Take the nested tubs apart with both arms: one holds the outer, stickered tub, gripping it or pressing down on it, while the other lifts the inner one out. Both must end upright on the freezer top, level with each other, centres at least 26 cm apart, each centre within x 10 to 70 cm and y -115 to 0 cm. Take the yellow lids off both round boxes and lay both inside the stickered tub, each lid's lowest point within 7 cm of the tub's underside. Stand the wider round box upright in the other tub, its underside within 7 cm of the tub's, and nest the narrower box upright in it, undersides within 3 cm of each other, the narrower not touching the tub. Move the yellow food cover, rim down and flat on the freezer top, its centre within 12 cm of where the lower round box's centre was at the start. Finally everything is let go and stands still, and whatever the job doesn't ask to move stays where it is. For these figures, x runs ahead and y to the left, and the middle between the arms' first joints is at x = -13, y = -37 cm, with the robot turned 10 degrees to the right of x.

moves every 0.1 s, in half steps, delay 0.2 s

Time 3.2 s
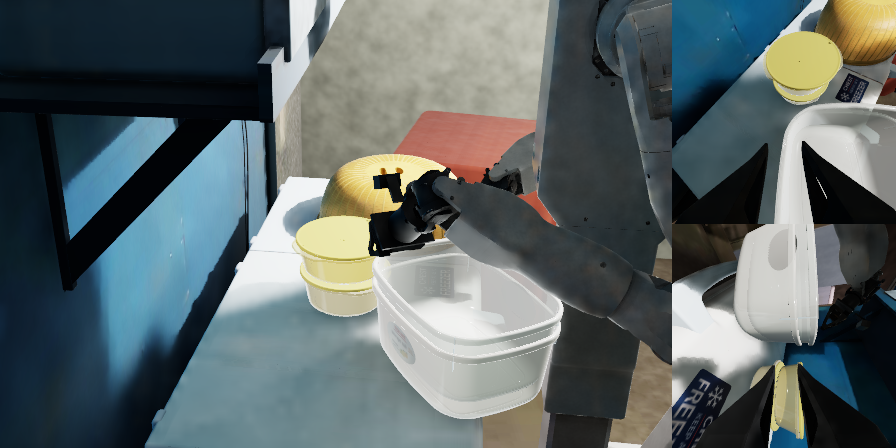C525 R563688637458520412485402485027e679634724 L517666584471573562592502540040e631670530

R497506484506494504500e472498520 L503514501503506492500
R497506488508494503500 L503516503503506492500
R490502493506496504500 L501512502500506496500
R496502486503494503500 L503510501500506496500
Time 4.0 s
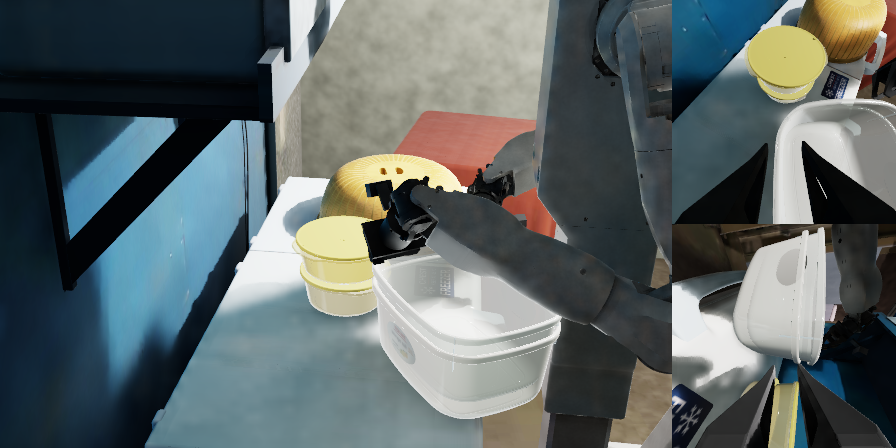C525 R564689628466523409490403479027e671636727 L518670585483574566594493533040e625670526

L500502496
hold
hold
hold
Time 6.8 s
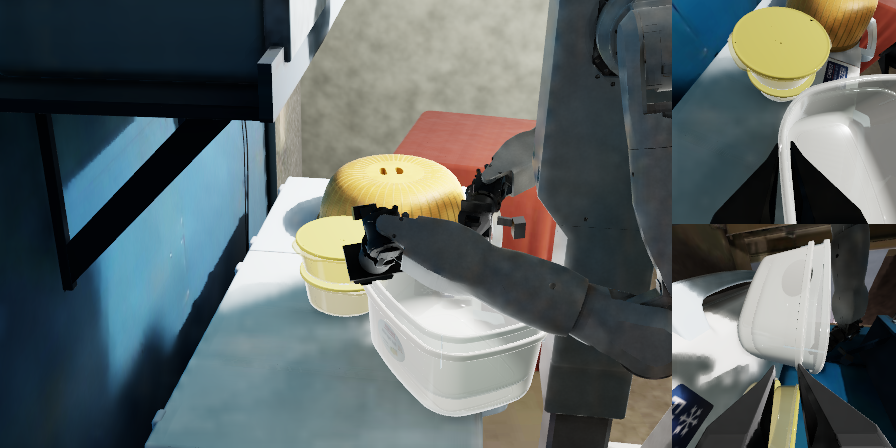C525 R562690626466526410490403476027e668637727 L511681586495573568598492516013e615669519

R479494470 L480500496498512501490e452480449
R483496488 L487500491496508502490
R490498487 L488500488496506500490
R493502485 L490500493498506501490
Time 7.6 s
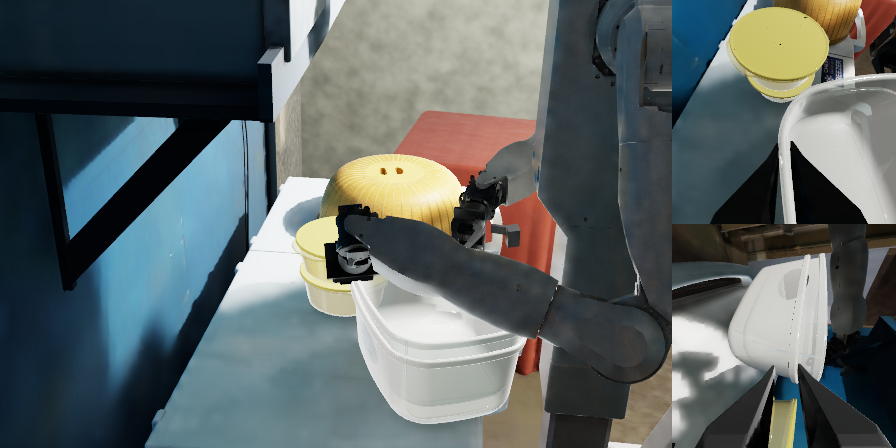C525 R557689616466525409491403477027e664644721 L506682587503573568600492504013e603665510

R494500487 L491500495
R497500493e490502502 L497500497e486488480
Re492498506 L498500496e491490480
L498500492
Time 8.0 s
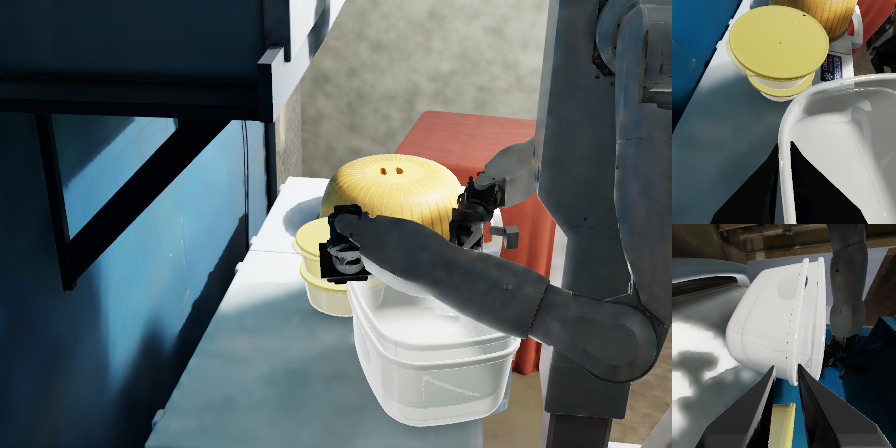C525 R556688613466524409491403478027e663646720 L504681586505573568600493501013e599663507

R500502504 L498502492
R499502503 L499500494
L500500496
hold
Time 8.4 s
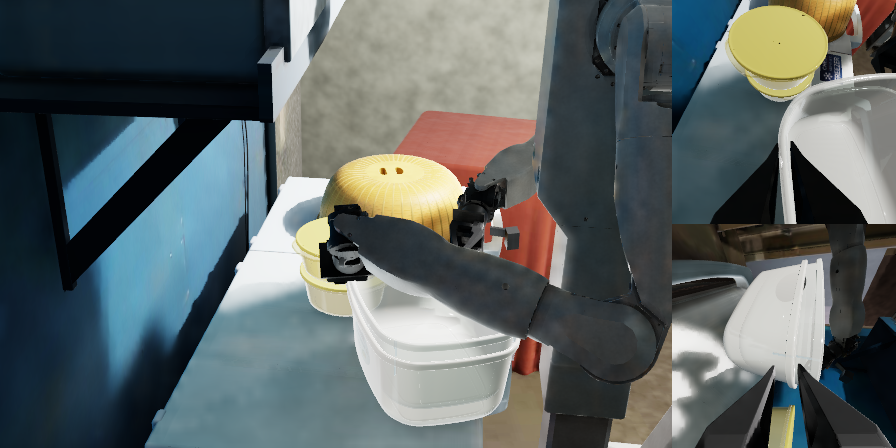C525 R556688613466524409491403478027e663646720 L504681586505574568600493501013e598662505

hold
R488504492
R476504480
R474502472
R482494460 Le493490481
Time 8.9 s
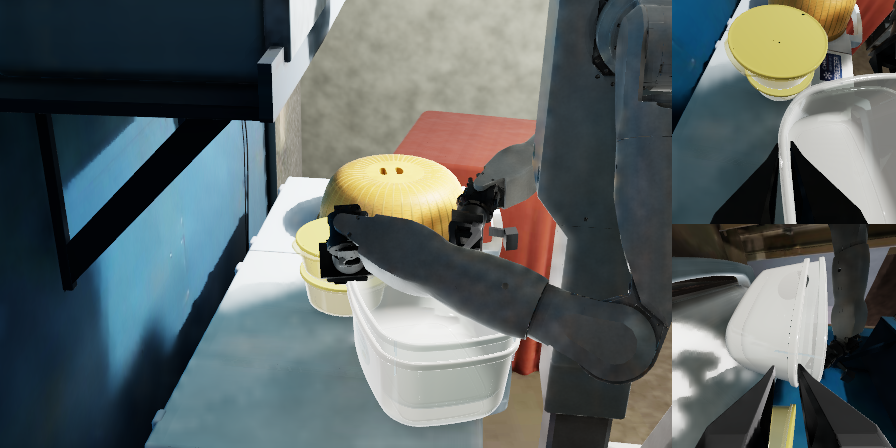C525 R554690613465526410491403476027e662647719 L504681586505574567600492501013e598662504

R494496472498500501474 Le493490481
R500496485498500501474
R503506497502498499487
R504506498502498499488 L502502504
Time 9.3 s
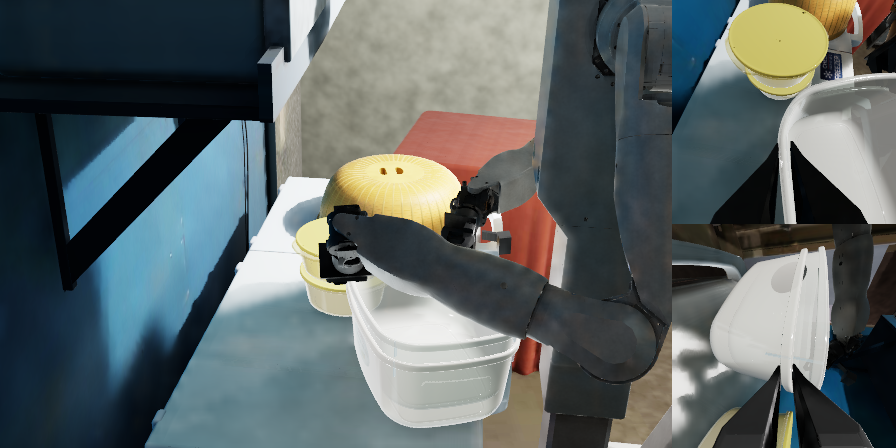C525 R551688607465523409491403479014e660651715 L504681585505574567600492501013e598661502

R504504498502500499488 L502502504
R502504499
R504504498
R502504499 L501490502
R502504499 L501482502
R502504499 L501456502
R502504499 L499430503e471478471
L500434504e471478470
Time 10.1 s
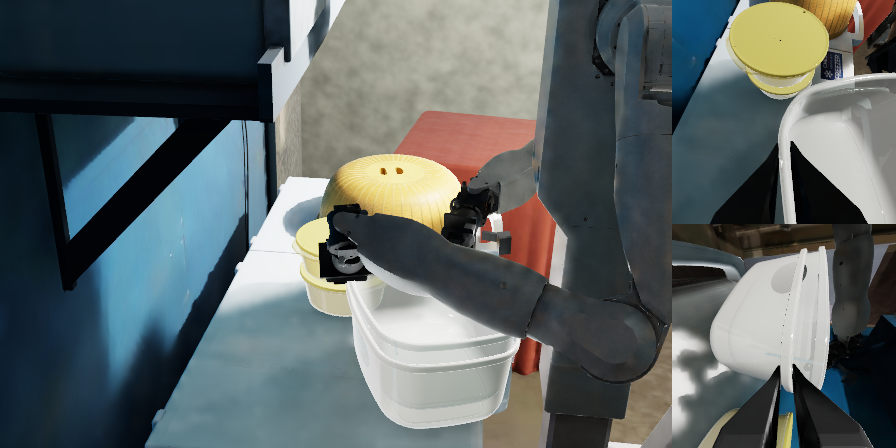C525 R551688607465523409491403479014e660651715 L504680585504575566600493502013e596660501

L498430501
L500428500
L501424502
L500444500e472476473
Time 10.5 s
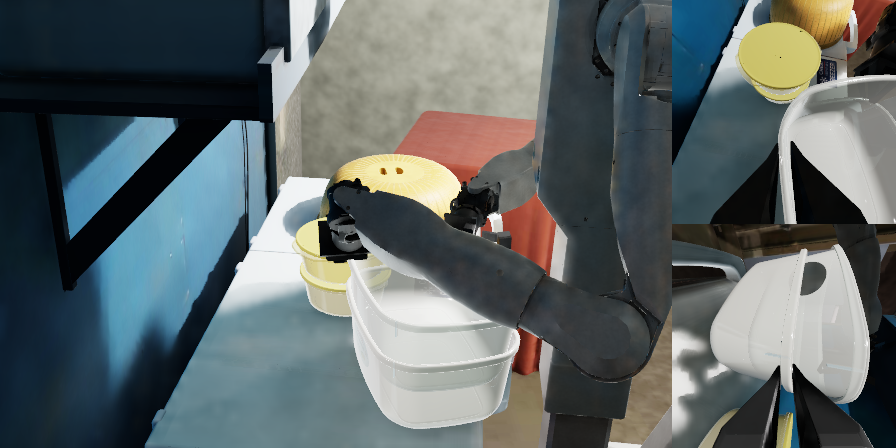C525 R551688607465523409491403478014e660651715 L504668585505575566600492502013e592657496

L499456498e475474470
L501458497
L503456501
Re493496508 L503460503
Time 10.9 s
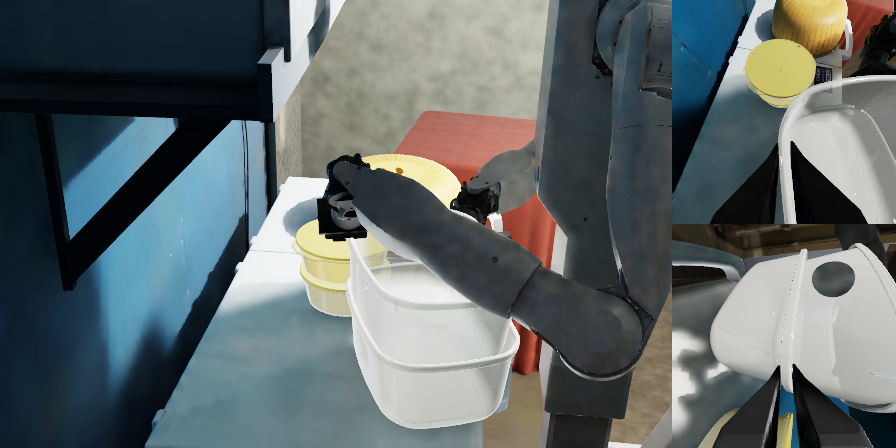C525 R551688607465523409491403478014e659651715 L503659585504575566600493502013e587653493

Re493496508 L505466502e483478477
L504474500e484476474
R498500505 L502474495
L501476497
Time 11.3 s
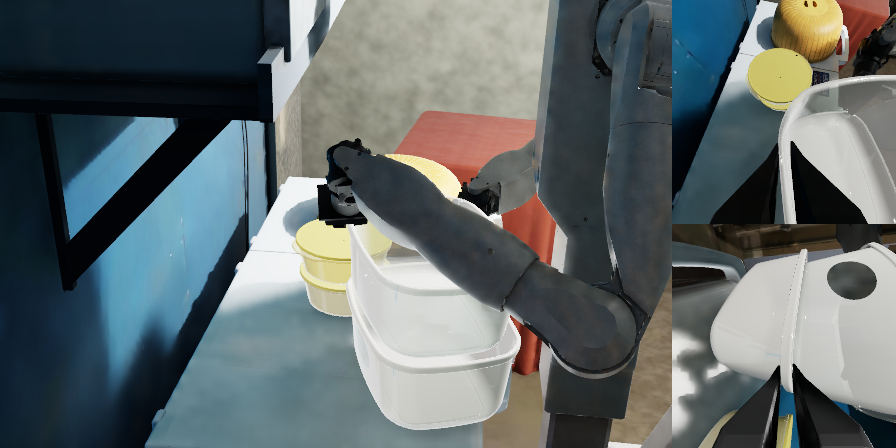C525 R551688607465523409491403478014e659651715 L504653586504574567600493502013e585651491

L505476502
L506476504
L505480502e488482484
L503486501e490484483
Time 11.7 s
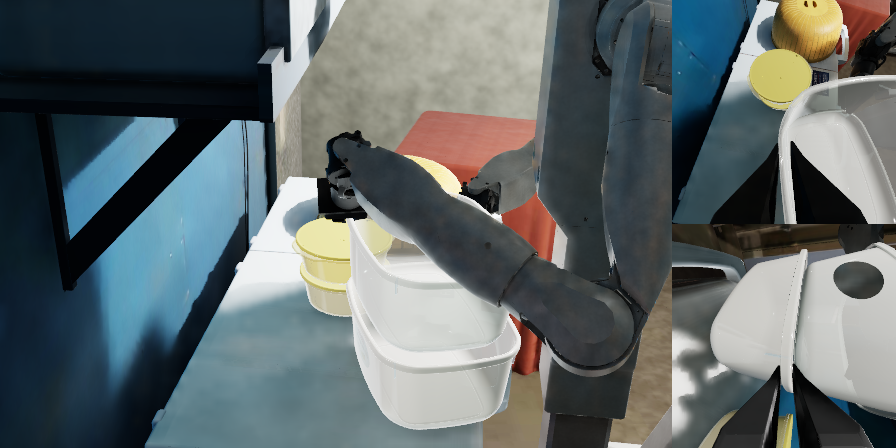C525 R551688607465523409491403478014e659651715 L503651585504575566600493502013e583648488

L503490497
L504492498
L505494502
L505494502
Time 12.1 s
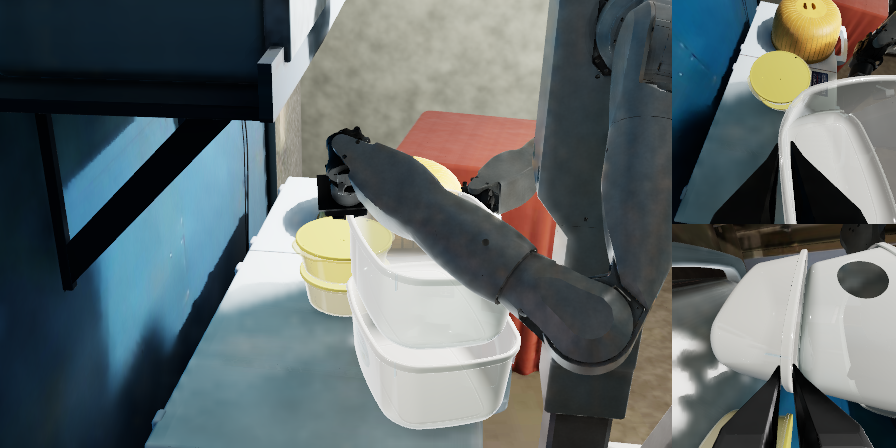C525 R551688607465523409491403478014e659651716 L503650585504575566600493502013e582647487

L503494503
L503496501
hold
hold
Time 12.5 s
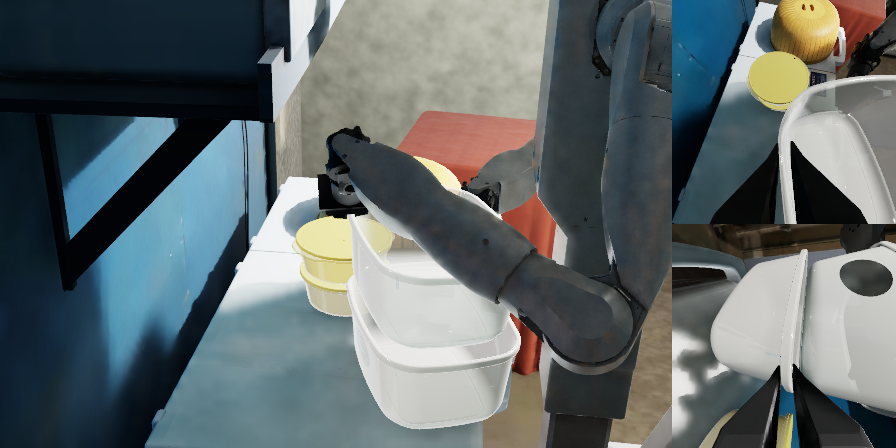C525 R551688607465523409491403478014e659651716 L504649585505575567600493501013e582647487

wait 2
R500500500500500500518 L486496498
R499500498500500500518 L473494495502500499490
R505500511498500501515 L450490492503498497490
R508488523494500501500 L436488490
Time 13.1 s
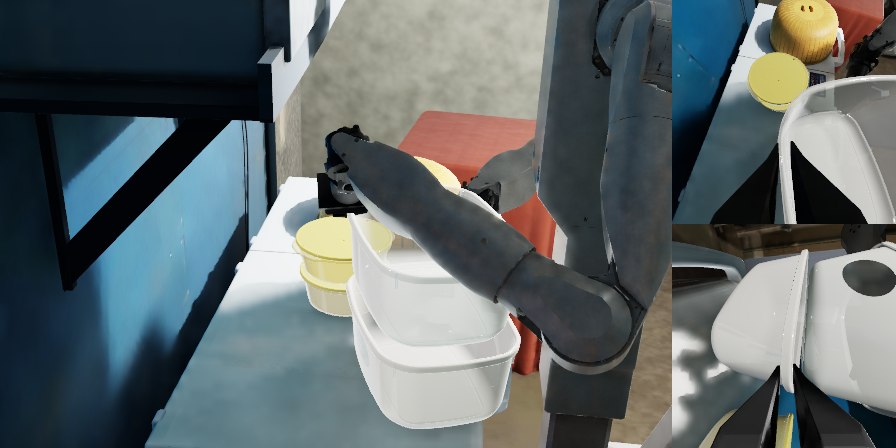C525 R552690608465526410491403475029e659650717 L502648585505574567600492501013e579646487

R513486542496500502516 L428484492502496499490e444474504
R513482556496500502516 L426482492e445470501
R502478561499500503509 L427482490500498500490
R493472561500500504500 L424484489
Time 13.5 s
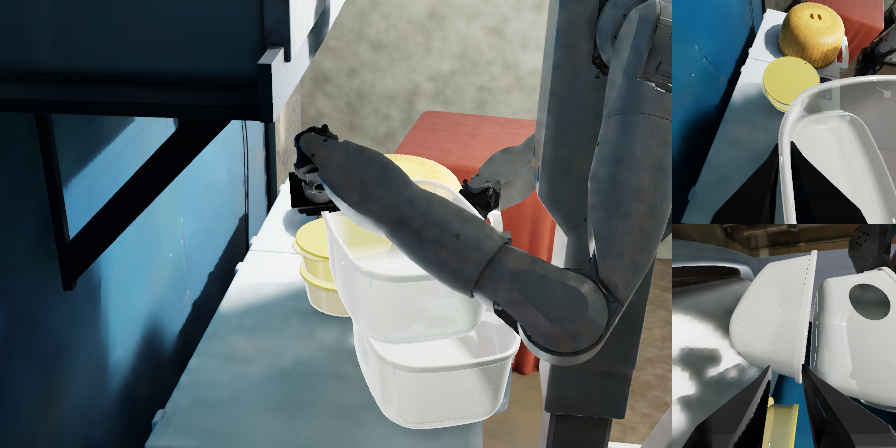C525 R553691617465528411491404474044e660645722 L490646584506573569599489503013e571643489

R484468556498500505500 L425486495498498501490
R479470554497500503500 L428488500e441466512
R474474549 L429490504496500502490e441464512
R468472550495498503500 L425488500
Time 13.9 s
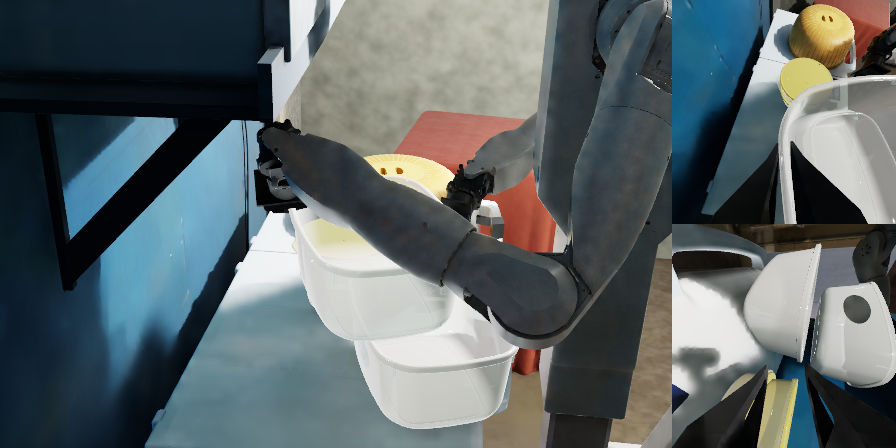C525 R550688630464530412494405470045e659638730 L476645582506573568599488504013e561638492

R464474550 L419488496496500506490
R458472552495500504500e467474533 L421494501494502507490
R456472549495500504500e464474532 L429506509495504504490e446468527
R455474551495498504500 L433508511497506503490e449466528
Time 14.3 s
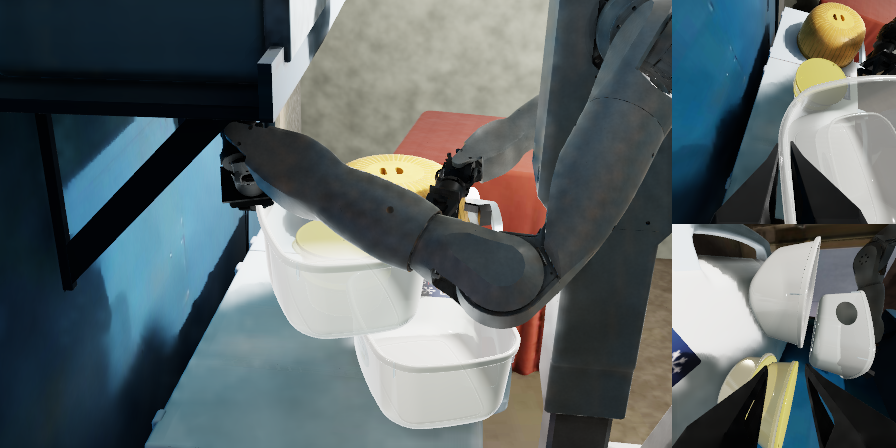C525 R544686641464530411495405470045e656634735 L461644581505576565599490504013e551633496

R454472548493498503500 L429512504496504506490
R453474546493498503500 L428516502496504506490
R454472543493498503500e462482522 L437528507497506503490
R452472544493500503500e456478525 L445538510498508501490
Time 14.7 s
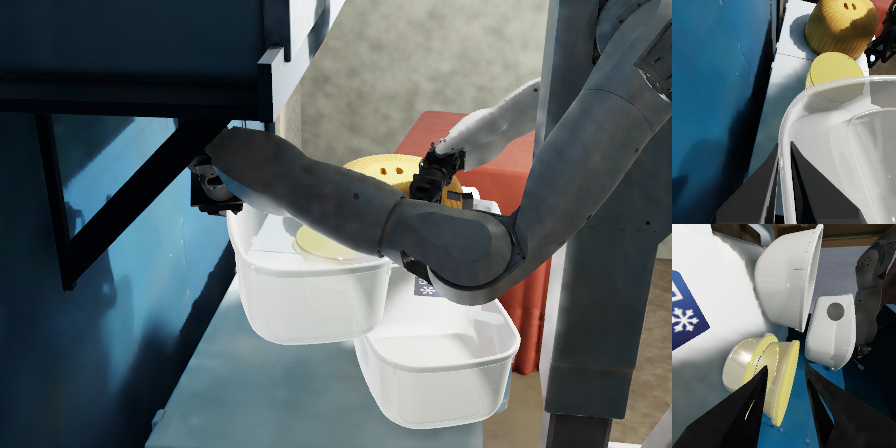C525 R536685652466530411496405469045e649630740 L448648582505577563600493501013e542628502

R448472549493498503500 L452548507498508501490e467484537
R445470548491498504500 L455552503498506501490e470484536
R444474541491498504500 L460552499500504500490
R448476535490498502500e453488513 L463552495502506499490
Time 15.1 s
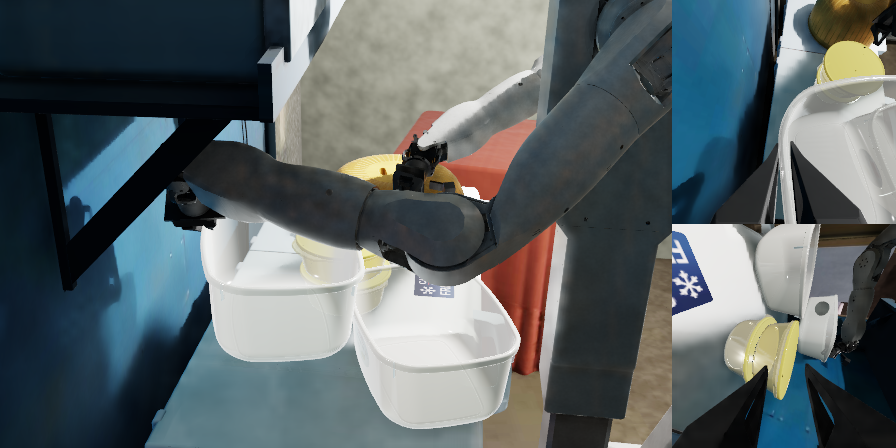C525 R527683664466529410497405470045e642627743 L440659584509578562600492495013e535626511

R445476534490498502500e445484514 L470560496503506497490
R440472541490498502500e443486511 L475564498502506495490
R428466549488498503500 L482566499502506495490
R426468545489498505500 L484562499503506497490
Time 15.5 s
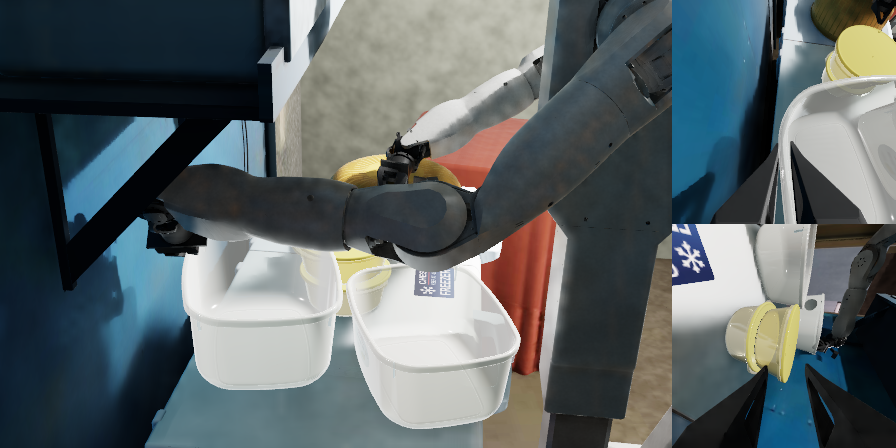C525 R520683670469527409496404473045e634627743 L433670581513576563599490491013e531625519

R457476516491498504500e456490505 L489536501
R464484494487498501500e453490504 L495532503
R463482497487494500500 L497534503e494496511
R451476514489498501500 L496538502e495496513
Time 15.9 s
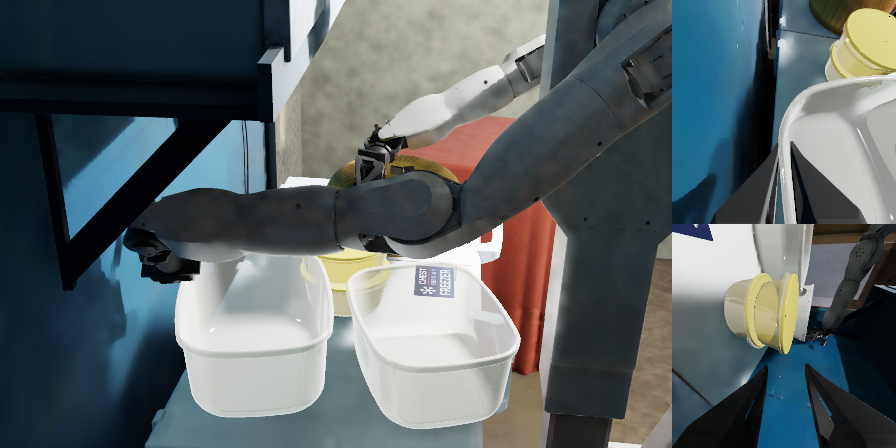C525 R511682677471524407497403476045e625627744 L431680581516575564599488489013e529624526

R458470504488500503500 L499526498
R477482484487498501500e464488503 L497516499
R485490472488496499500e462486504 L496512500
R483490473491496500500 L496512502
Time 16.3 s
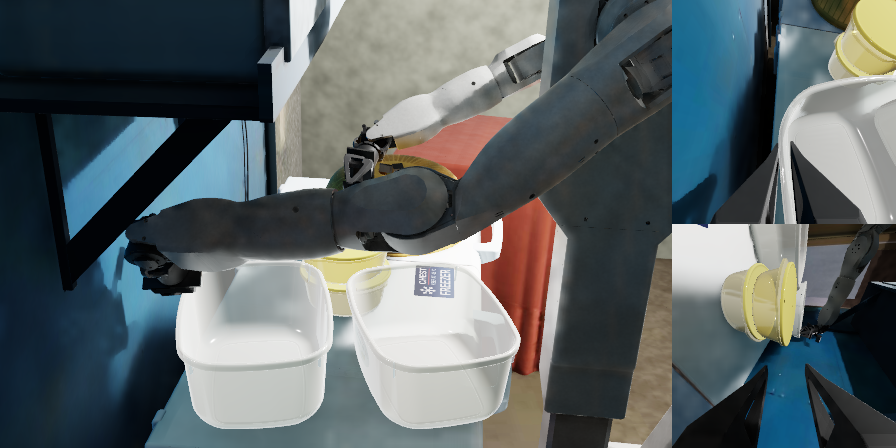C525 R504681681471521407496402479045e619626743 L431686581516575564599488489013e528624528

R472474482491500504500 L498510501
R476474480489500505500 L498510501
R486486475489498501500e472490502 L497510499
R488490475489498501500e469484504 L497510499
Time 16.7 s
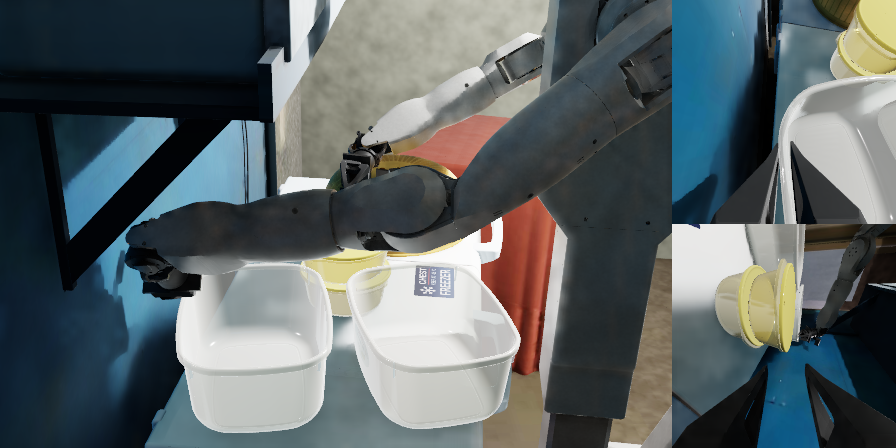C525 R502682678473521406496402480045e614625743 L431688582516575565599488489013e528624530

R486484480492498502500 L500508500
R479466492491502504500 L498504501
R485470491491502504500
R495484489492500502500
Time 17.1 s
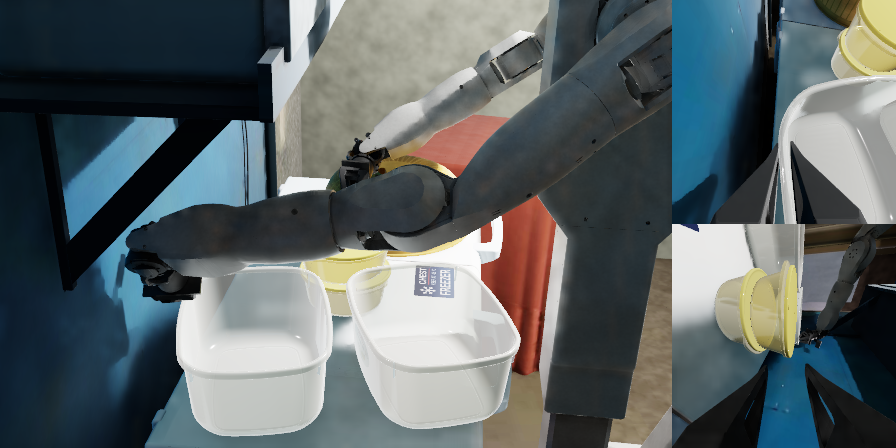C525 R501683675475519405495402482045e611624743 L431689581516575564599488489013e528624530

R497486488494500501500
R499486487494500501500
R500490491
R499496494
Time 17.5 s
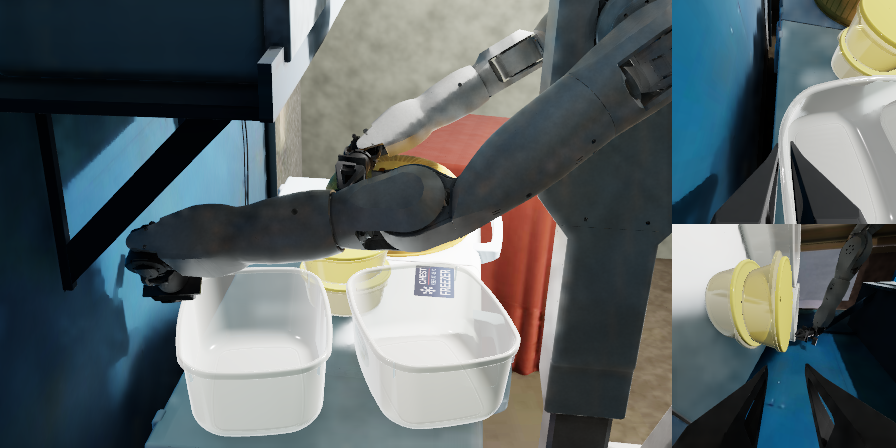C525 R500682676474518405495402483045e611624743 L431689581516575564599488489013e527624531

R500496496
R501496497
hold
hold
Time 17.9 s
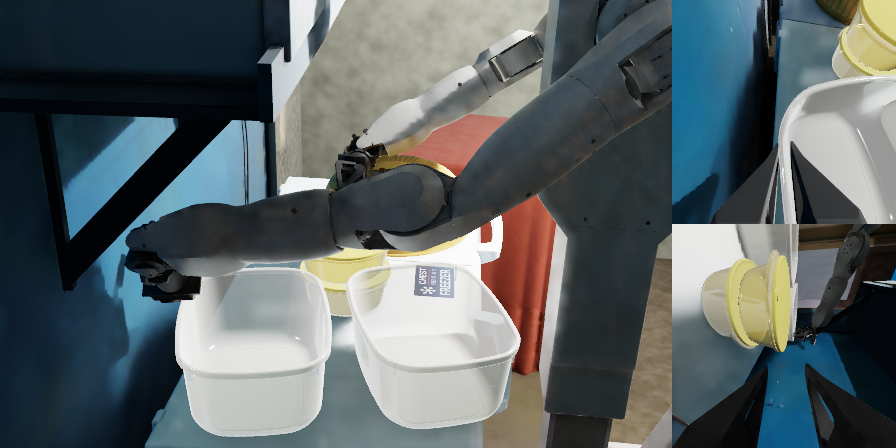C525 R500681675474517405495401484045e611624743 L431689581516575564599489489013e527624531

hold
hold
L500500500500500500514
L500500500500500500513
L500500500500500500511
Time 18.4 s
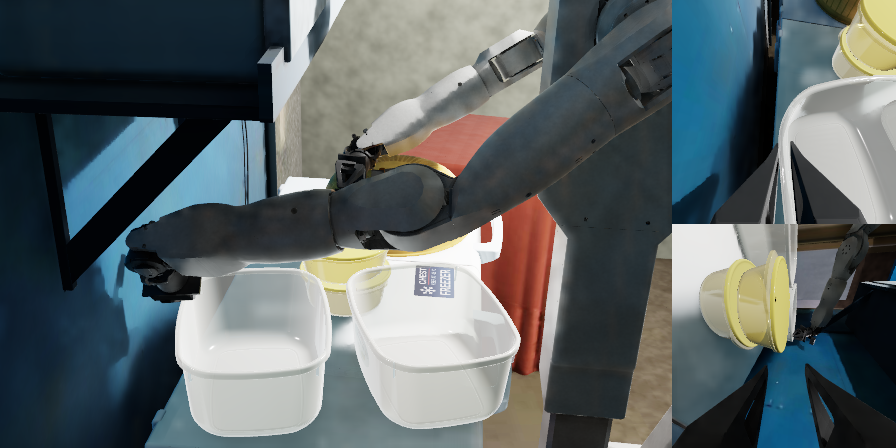C525 R500681675474516405495401484045e611624743 L431689581516575564599488489014e527624531

hold
L502506499
L502504499
hold
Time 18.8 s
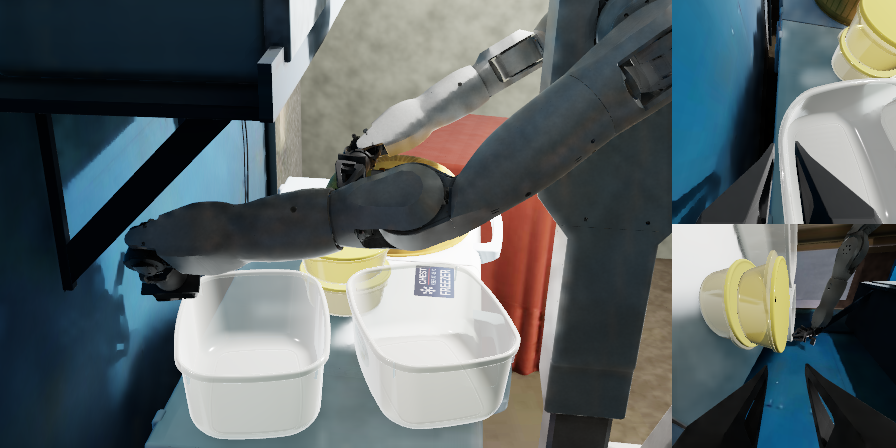C525 R500681675474516405495401484045e611624743 L431688582516575564599489488024e527624530

L502486499
L501468497
L503444497498508505500
Re486482509 L502434486497514508500
Re485478509 L501448484497512508500
R493496485 L500456487496516511500
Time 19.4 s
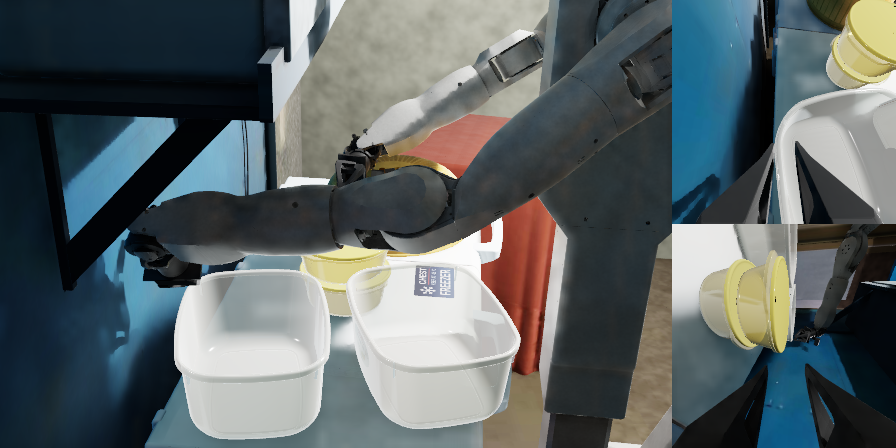C525 R501682674474516405494401485045e610623743 L432679583518576563598491483024e528623527

R484488474 L505464487496520511500
R498502461 L506470489495520509500
R508512470 L500478491496512506500
R510514473e484488503 L498478492496510506500e494478478
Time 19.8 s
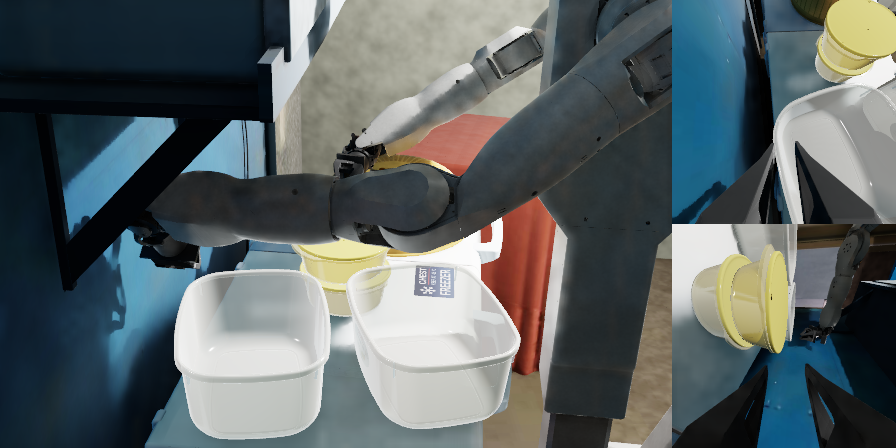C525 R498680672473517405496401484045e608622744 L433672582521578559596496471024e527621523

R509516481e482484504 L503482492496510506500e495478476
R504510485 L499476487499508507500
R493496490 L494474487499508507500
R497502488 L498480492498508505500
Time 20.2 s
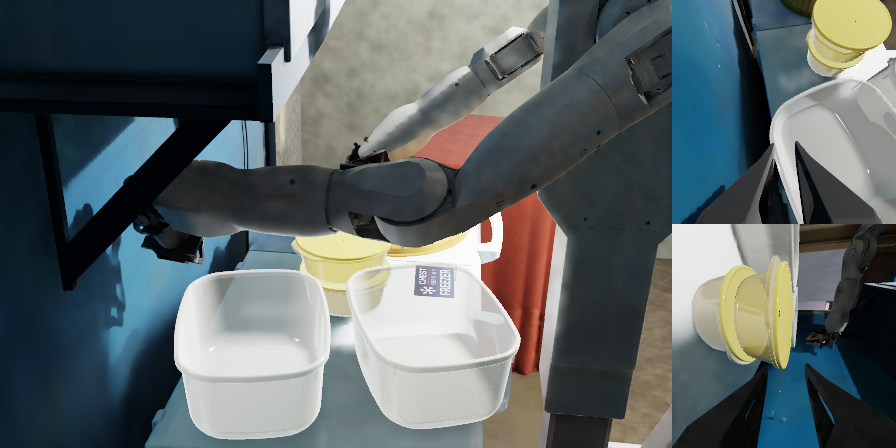C525 R500683667474517405495401484045e607622743 L434669581522580556593499464024e526618521

R504510485 L502482495498508505500
R505512487e484486503 L502484495498508505500
R505510487e484486503 L500492491497506503500e496482486
R502504495 L498498492e497484488
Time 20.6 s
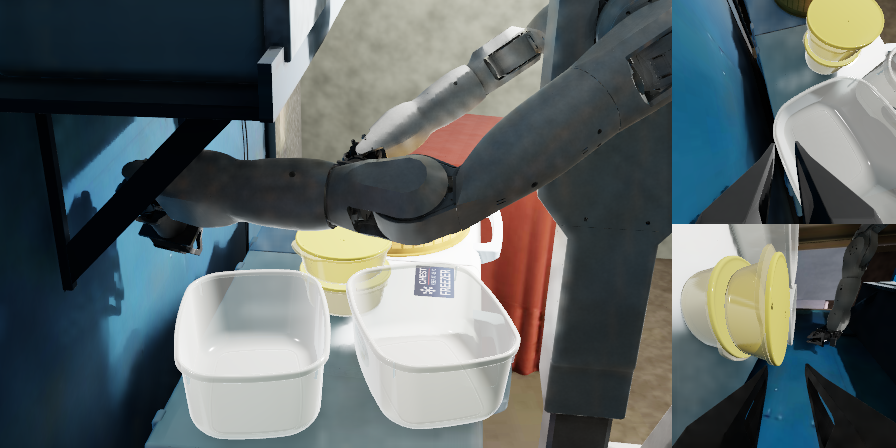C525 R499683666473517405495401484045e606621743 L434665581523581554591502459024e526616519

R496496502 L494494492
L495494494
R504506500 L496496495
R504506500 L497498495
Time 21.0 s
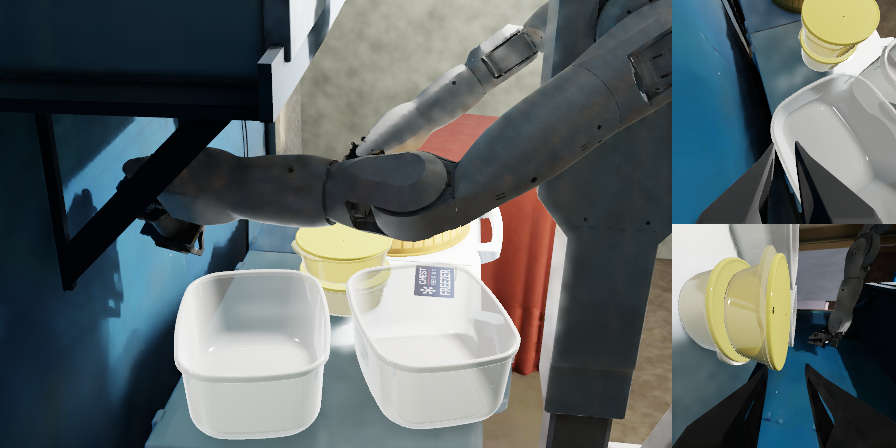C525 R499682665474517405496401484045e605620744 L435666581523582553590502457024e525615518

R504504498 L498498496
hold
hold
hold
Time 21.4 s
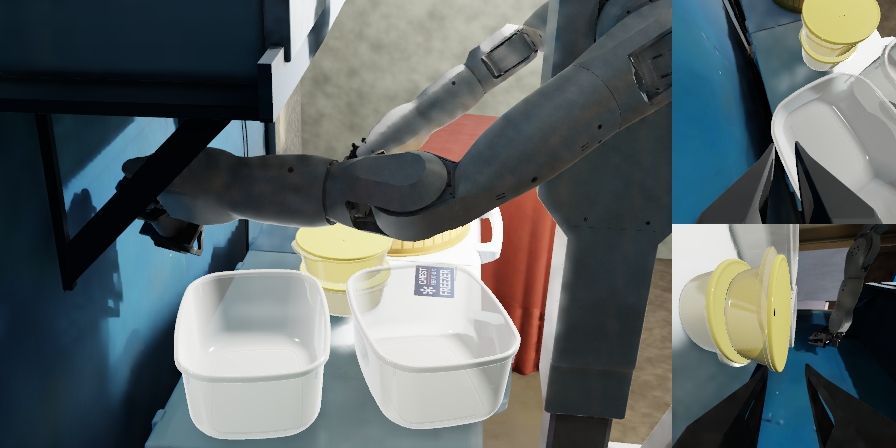C525 R500683664474516405495401484045e604620744 L435665580523582553591502458024e525615517

hold
R498502492
R497504484
R500504485
R500502485
R502502490500498500493
R499502494500500500493e486488504
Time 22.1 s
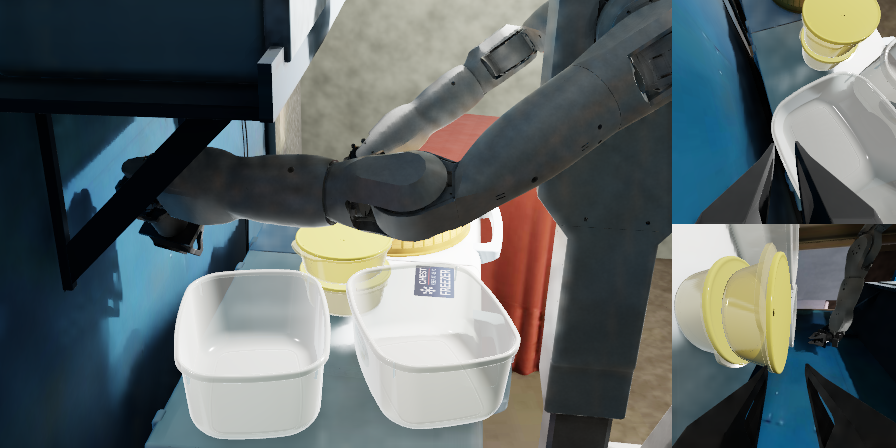C525 R499683662473516405495401484045e604620743 L435665580523582553591502458024e525615517

R500504496500500500489e486486504
R495496498501500502493
R492490497499500503493
R495496494
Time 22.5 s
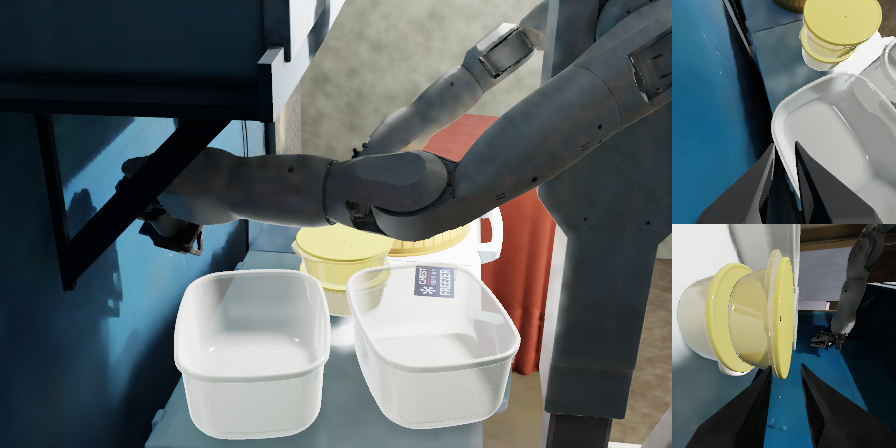C525 R500684661474517405495401484031e602619743 L435665580523582553591502458024e525615517

R497498488500500500495
R499498483
R498498481e487492500
R499498483e485490500
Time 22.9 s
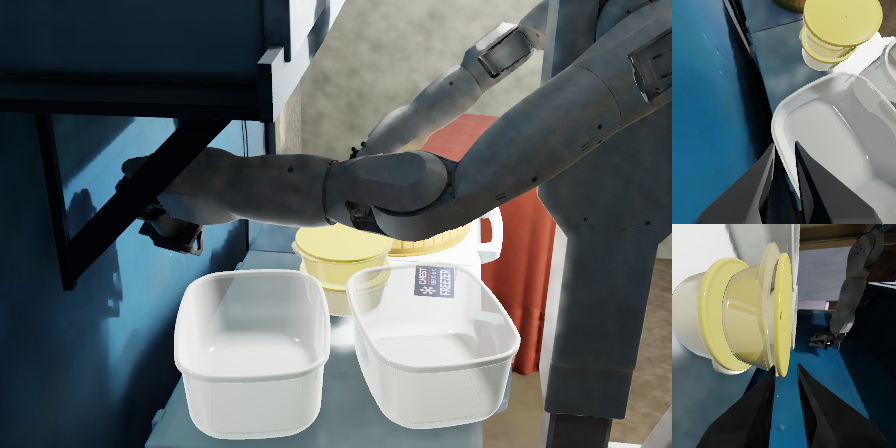C525 R499684660474517405495401484024e601619743 L434665580523582553591502458024e525615517

R494494487501498502476
R494494492501498502476
R497498495500500500490
R499502498500500500495
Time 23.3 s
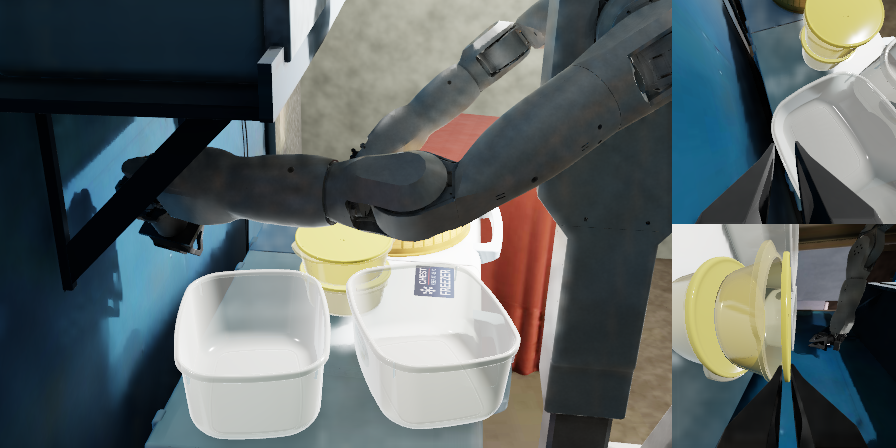C525 R499683657474516405495401485006e600618743 L434665580523582553591502458024e525615517

R501478497502500499495
R500454496502500499495
R501426497
R494408511
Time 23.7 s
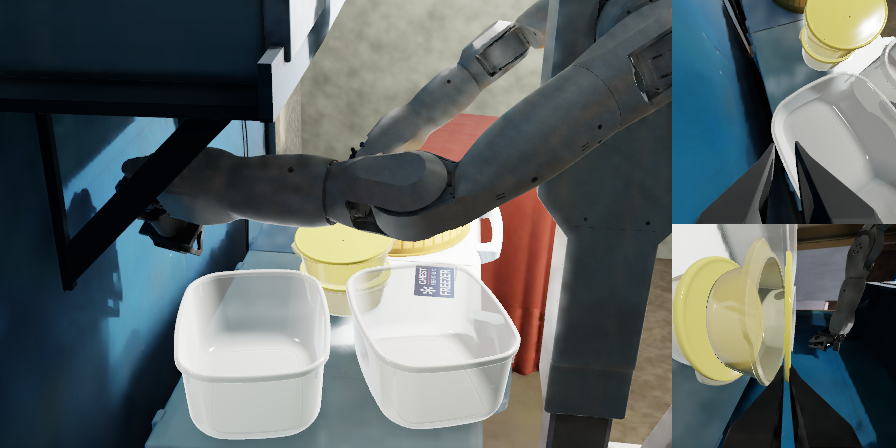C525 R500680654475516405494401485006e600616745 L434665580523582553591502458024e525615517

R493438514
R496474506
hold
R505506497
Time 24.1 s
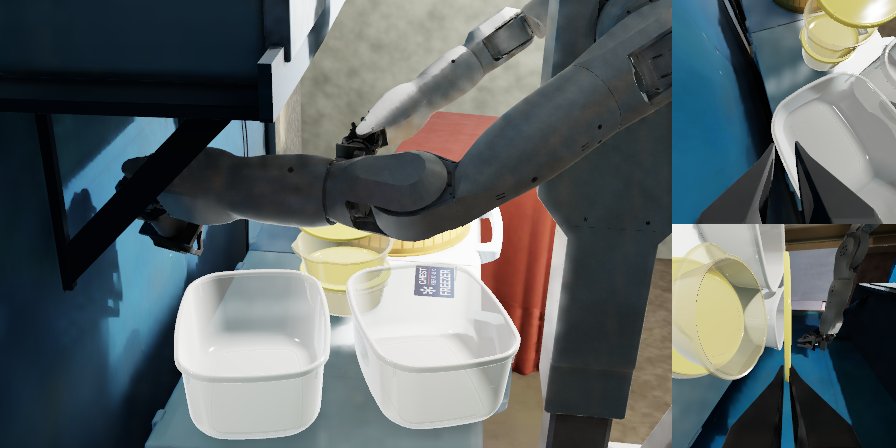C525 R498667657473516405496401484006e602611748 L434665580523582553591502458024e525615517

R504504498
hold
hold
hold
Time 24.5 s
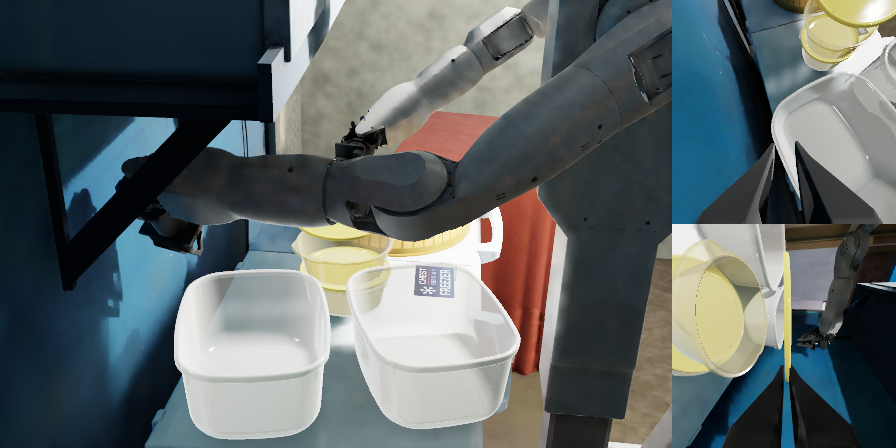C525 R498668657473516405496401484006e602611748 L434665580523582553591502458024e525615517

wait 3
R507494490503498503495
R515486480506496504495
R527472463510492507495
R533464452513492509495
R532462450514492511495
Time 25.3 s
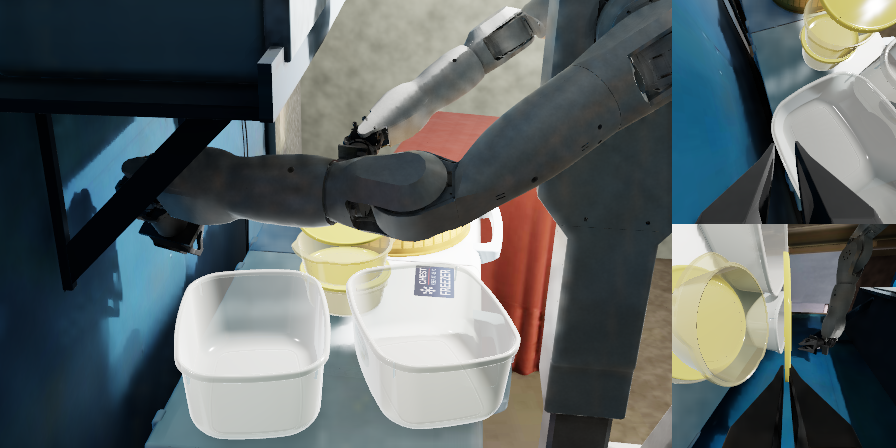C525 R502667652477520405497402480006e603610748 L434665580523582553591502458024e525615517

R531464448514492511495
R529470443513492509495
R529472438512492508495
R528476436512492508495
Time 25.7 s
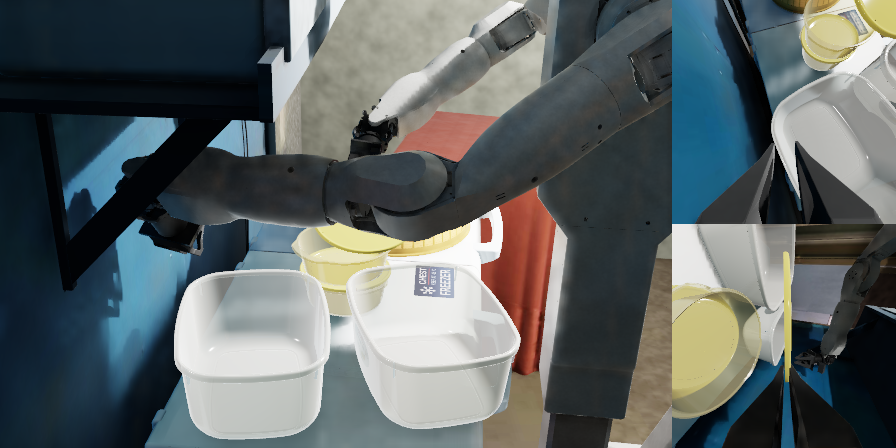C525 R509661641481529406504405470006e603608750 L434665580523582553591502458024e525615517

R527480435510492507495
R525482431510492507495
R526484428510492507495
R526486427509492505495
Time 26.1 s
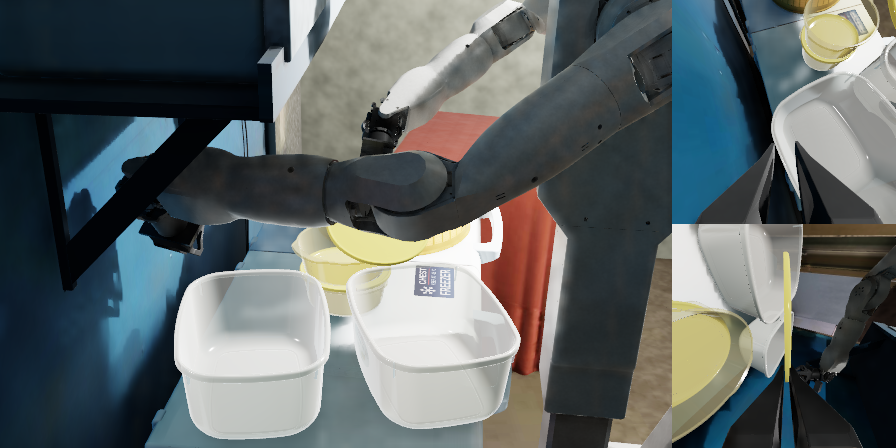C525 R514659629484537409510408461006e601608749 L434665580523582553591502458024e525615517

R522488428509492505495
R521490426509492505495
R521492426509492505495
R520494425509492505495
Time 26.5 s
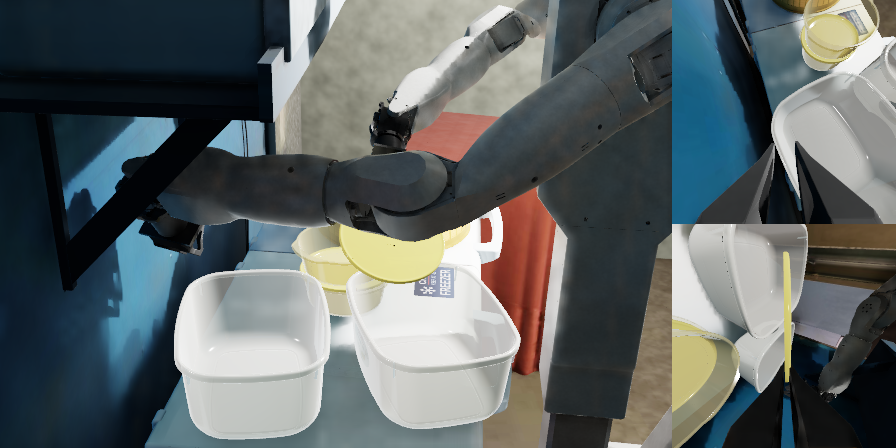C525 R519658615488544411514412454006e595611745 L434665580523582553591502458024e525615517

R520496425509494505495
R520496425509494505495
R522498424508492503495
R520502425508492503495e459534455
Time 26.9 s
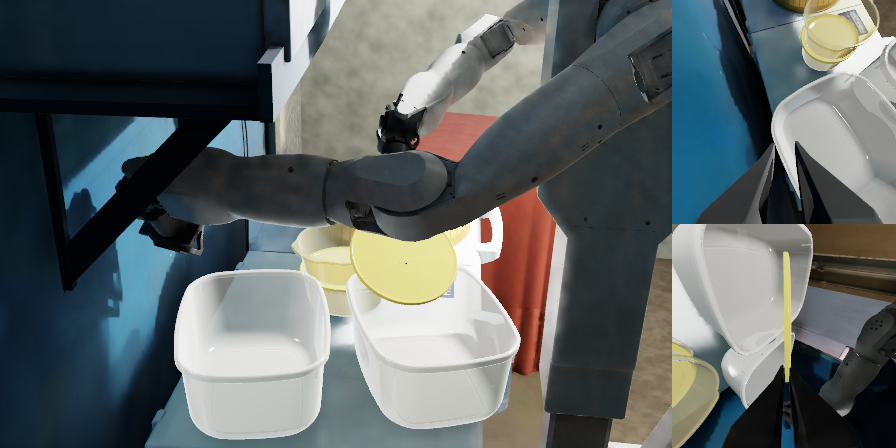C525 R524659601490551415519417448006e587616739 L434665580523582553591502458024e525615517

R518504425509492505495e459536450
R520506425508492503495
R523510426510492502495
R521516426510492502495
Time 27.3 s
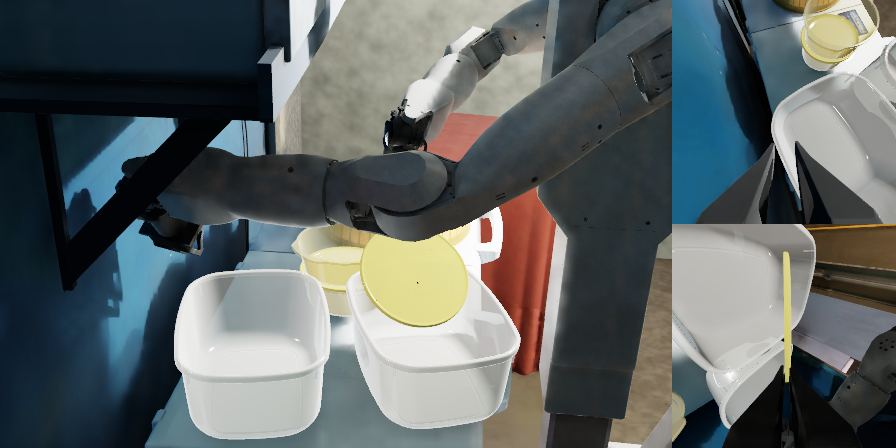C525 R527661588494557418523421443006e578621730 L434665580523582553591502458024e525615517

R521516426512492501495
R516522431512492503495
R515524433513490505495
R512542450511494504495
